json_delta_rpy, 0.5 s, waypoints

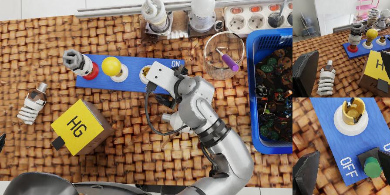R 301 -100 51, 25 51 -82, 89 -45 -1, 73. L 161 275 242, 88 -39 -27, -39 -92 5, 80. Camera 145 -202 853, 15 19 -97, 4 -98 -18

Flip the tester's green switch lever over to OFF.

{"right": {"position": {"x": -8.4, "y": 1.2, "z": 3.5}, "rotation": {"roll": -0.2, "pitch": -0.6, "yaw": -0.4}, "grip": 0.90}, "left": {"position": {"x": 0.0, "y": -0.1, "z": 0.0}}}
